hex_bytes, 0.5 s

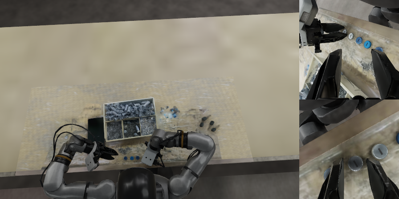R -4 938 58, -19 89 -41, -90 1 44, 25. L -164 847 57, 82 51 -26, -57 69 -44, 31. Camera 951, -1 94 35, 100 1 0

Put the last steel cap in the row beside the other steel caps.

8D67F85B75F98E67D49DF8008008008008008009D7
